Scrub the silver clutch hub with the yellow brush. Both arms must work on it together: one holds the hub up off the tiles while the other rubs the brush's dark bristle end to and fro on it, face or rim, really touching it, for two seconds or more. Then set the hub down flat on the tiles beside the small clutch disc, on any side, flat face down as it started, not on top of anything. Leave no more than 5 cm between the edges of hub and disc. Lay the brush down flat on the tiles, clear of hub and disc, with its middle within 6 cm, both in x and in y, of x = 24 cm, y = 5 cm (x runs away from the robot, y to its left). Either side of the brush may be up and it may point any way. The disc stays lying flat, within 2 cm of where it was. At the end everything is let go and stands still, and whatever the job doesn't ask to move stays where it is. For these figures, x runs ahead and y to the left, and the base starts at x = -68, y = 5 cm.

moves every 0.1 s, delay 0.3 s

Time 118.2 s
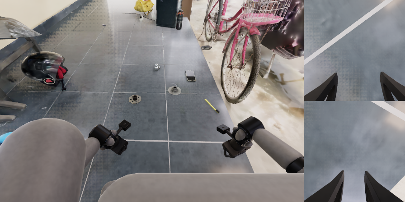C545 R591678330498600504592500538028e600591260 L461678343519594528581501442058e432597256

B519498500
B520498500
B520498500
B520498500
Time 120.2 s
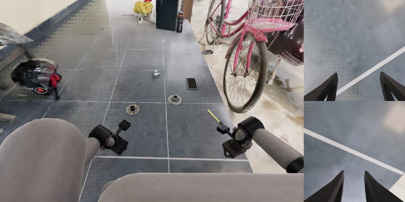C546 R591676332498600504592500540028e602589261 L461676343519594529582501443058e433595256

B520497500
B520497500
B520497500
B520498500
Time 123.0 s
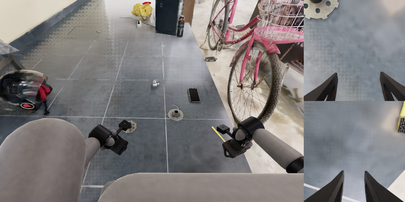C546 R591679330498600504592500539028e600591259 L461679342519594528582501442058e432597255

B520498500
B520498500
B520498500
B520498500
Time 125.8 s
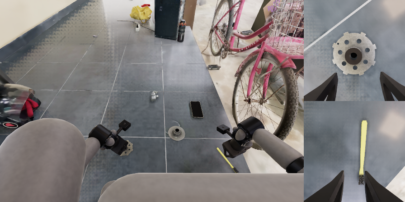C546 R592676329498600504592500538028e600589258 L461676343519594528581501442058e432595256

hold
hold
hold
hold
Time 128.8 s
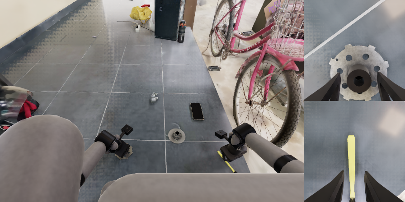C546 R595689329501600501593499537028e595590264 L463688342519594527582500443050e438597258

R498505500 L501502502
R497505501 L501501502
R497505501 L501501501
R497505500
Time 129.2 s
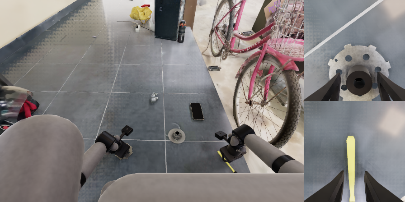C546 R595691329501600501593499537028e594591264 L463689342519594527582500443050e439598258

R496504500 L501502501
R497505500 L500502500
R497506500
R497506500 L500502500
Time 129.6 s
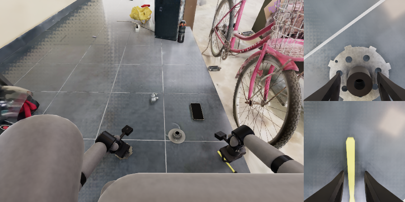C546 R595692329501600501593499537028e594591265 L463689343519594528582500443050e439598258

R500500500 L500500500
R500500500
hold
R500502498
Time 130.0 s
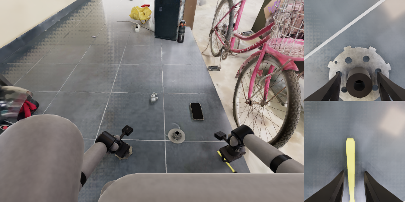C546 R595692329500600500593500537027e594591265 L463689343519594528582500442050e439598258

R499502499499500500495 L500501500500500500495
R499502500500500500495 L500501500500500500495
R499502500500500500493 L500501499500500500493
R500501500500501500493 L500501499500500500493
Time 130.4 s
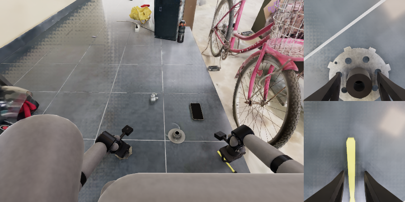C546 R595692329500600500593500537027e594591265 L463689343520594528582500442049e439598258

R500501501500500500493 L500501500500500500493
R500501500500500500493 L500501500500500500493
R500501499500500500494 L500501500500500500493
R500501499500500500495 L500501500500500500493
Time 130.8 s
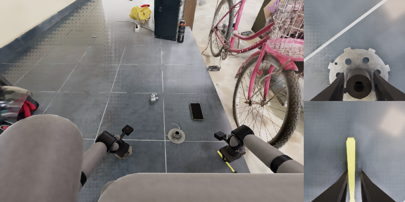C546 R595692329500600500593500537016e594591265 L463689343520594528582500442039e439598258

R500501500500500500495 L500501500500500500493
R500501500499500500495 L500502500500500500495
R499501501500500500495 L500501500500500500495
R500502499500500500506 L500501500500500500507
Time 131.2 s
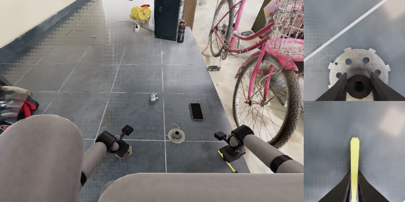C546 R595692329500600500593500537009e594591265 L463689343520594528582500442032e439598258

hold
hold
hold
hold
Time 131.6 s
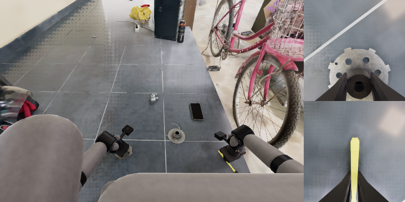C546 R595692329500600500593499537009e594591265 L463689343520594528582500442032e439598258

hold
R497488502500501502490 L502490499501500499490
R493475503500502503491 L505478499502501498490
R488460507500504505492 L510463501504501496490
R488453509500505506492 L512455502506502496490
R477458516500506509492 L520458502510503494490
R468467521500508512492 L527466499512503492490
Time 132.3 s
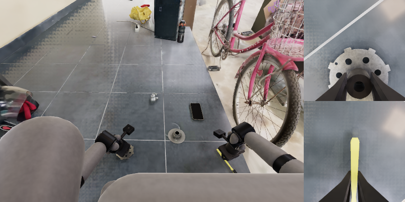C546 R591686329496600500593504535009e595590264 L466684342523593529581498441032e437597256

R463481523500508513492 L528480496510503491490
R461488523501506513492 L527488495509503491490
R465491522500506512492 L522490500509503493490
R469493519499507511492 L523487502510502493490
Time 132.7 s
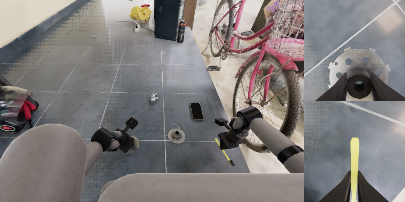C546 R583671336483599502595516526009e596589265 L476669341534586538578498437032e433596249

R467492521500507511492e485501518 L523487502510502493490
R466491521500506511492e486499517 L524488501510503493490
R470492523501506510492 L524490500509503493490
R468492524501507511492 L526489500509503493490
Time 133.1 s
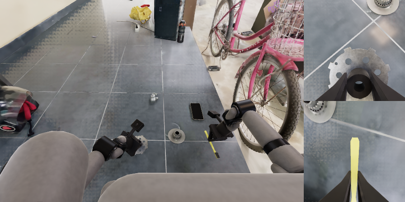C546 R569668344468595504593531518009e589591270 L486665340544577545574496433032e434598243

R468492523501507511492 L526487502510502493490
R467491522501506511492 L526486503511502492490
R467491523501506511492e485495517 L526487502510502492490
R467491523501506511492e486494517 L525489501509502493490
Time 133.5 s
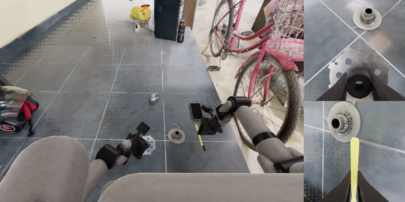C546 R557665352455589508589544510009e583592276 L495663338554568550570496429032e436599239

R469491523501506510492 L525489500509502493490
R468491523501506511492 L525488501510502492490
R468491522500506511492 L524489501510502492490
R466488517500507512492 L521490501508502494490
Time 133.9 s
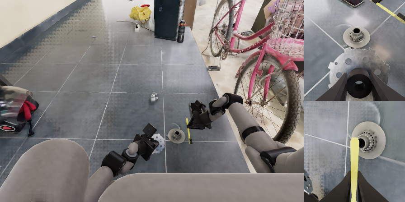C546 R545662360443581513582557503009e576591282 L506659337563556554567497426032e439601237

R466486513501506511492 L518491502506502495490
R472489507501505509492 L513491503506501496490
R480494495500503506492 L507493503504500497490
R489494490500502504492e499515484 L503494503
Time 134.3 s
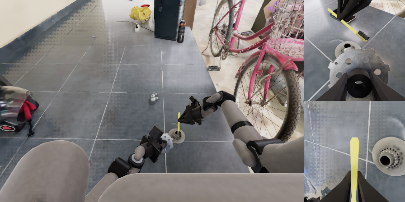C546 R534658368434572519573568496009e569590286 L515656336569544557564498423032e442602235

R491496486499501503492e501513484 L501496503
R496499490 L501496503
R499499493 L501496503
R498496495 L501495503
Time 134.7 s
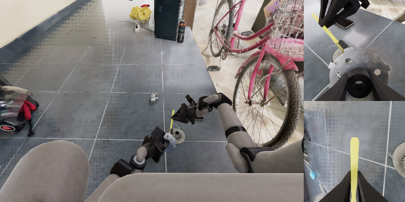C546 R525654367428566524566575494009e565594283 L517655336571541558564499423032e444603235

R496495496 L501496503
R494495495 L500497502
R494494495e502504495 L500498502
R495495496e502504495
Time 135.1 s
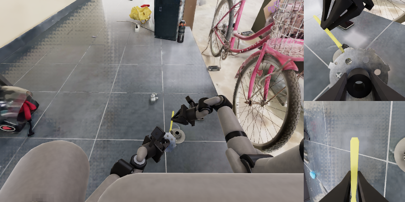C546 R525654365429567524567574493009e565596280 L517655336571541558564499423032e444603235

R493495496
R494497497
R494497497
R494497498
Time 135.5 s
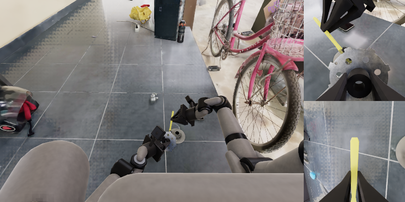C546 R525652364430567524568573492009e565598279 L517654336571539558564500423032e444603235

R494497498
R494497498
R494497498
R494497498
R494500494
R495503489
R495508482
R495512476499499503492 L500502500
R495512477499499503492
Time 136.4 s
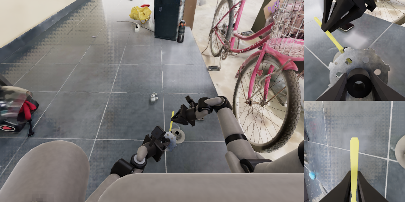C546 R525652364431568524568573492008e565598278 L517654336571539558564500423032e444603235

R494509481 L499502500
R494501494
R493495504
R491489512 L500502500
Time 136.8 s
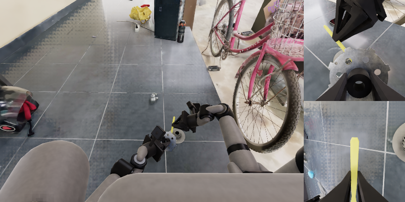C546 R526656357430567525568573492008e565602272 L517654336571539558564500423032e444603235

R491484519 L500502500
R492483521e502488520 L500502499
R493484518e504489517 L500504497
R494492506 L500503498
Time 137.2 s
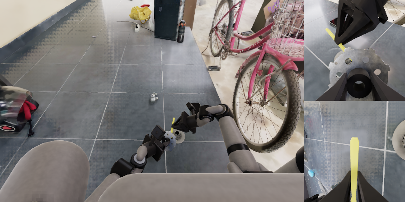C546 R525657357430568523568573491008e565601273 L517653337571539559564500423032e444603235

R496499496 L500504498
R497505487 L500504498
R497510480 L500504497
R496512478 L500504498
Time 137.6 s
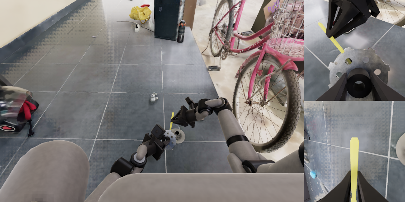C546 R525653362430567524567573492008e566598277 L517653337571538559564501423032e444603235

R495511480 L500504498
R494502493 L500502499
R493496503
R492490513
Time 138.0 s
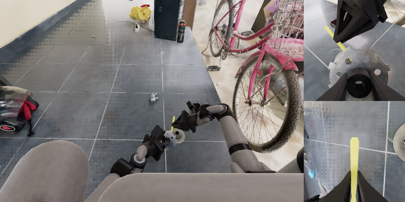C546 R526656357430567525567573492008e567601272 L517653337571539559564500423032e444603235

R491485519 L500502499
R492482521 L500502499
R493484518
R494492506 L501502499
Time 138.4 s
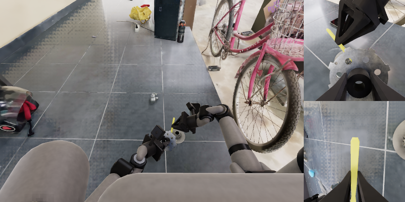C546 R525657356430567523567573491008e567601272 L517653337571539559564500423032e444603235

R495499496 L501502499
R496505487 L501502499
R496510480 L500502499
R496512478e508509483 L500502499
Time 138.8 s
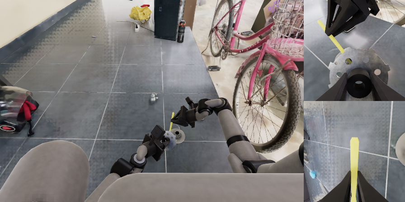C546 R525653362430567524568573492008e567598277 L517653337571539559564500423032e444603235

R495510480e508506486
R495501494
R493495504
R492490512
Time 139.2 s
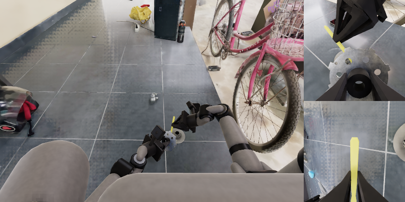C546 R525656357430567525567573492008e568601272 L517654336571539559564500423032e444603235

R491484519
R492483520
R493484519
R494492506
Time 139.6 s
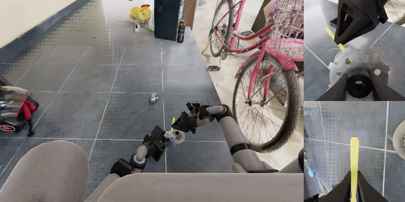C546 R525656357430567523567573491008e569600273 L517654336571539559564500423032e444603235

R494498496
R496504487
R496509480
R495511478
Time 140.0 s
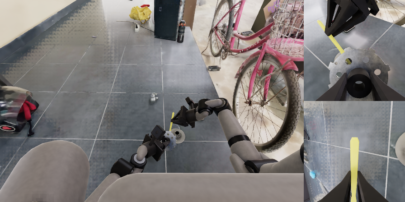C546 R525653362430567524568573492008e568598277 L517653337571539559564500423032e444603235

R495510481
R493502493
R493496503
R492490512
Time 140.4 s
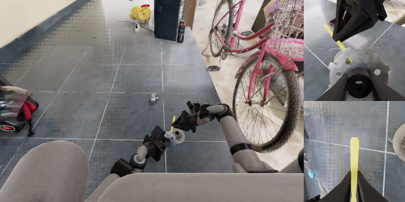C546 R526656357430567525568573492008e569601272 L517654336571539559564500423032e444603235

R491485519
R491483521
R493484519
R494489511
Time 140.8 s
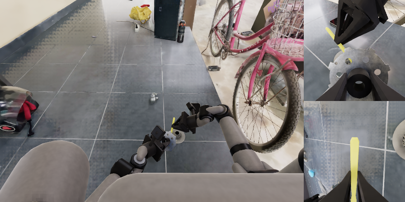C546 R525656357430567523567573491008e569600273 L517654336571539559564500423032e444603235

R494492505
R494495502
R494496502
R494496502
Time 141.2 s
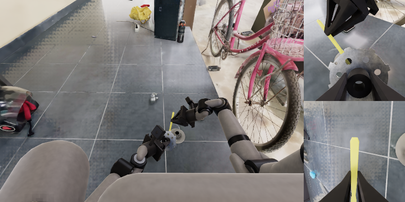C546 R525653362430567524568573492008e568597278 L517653337571539559564500423032e443603235

R494495502
R494495502
R494496502
R500499511501498501492 L490495501499500502490
R505501521501497501492 L481489503497499503490
R515502515505492496492 L482499511493497507490
R528507503507488491492 L487512520490496511490
R531513488506486490492 L493517525488495512490
R531514484506487489492 L496513528490494512490
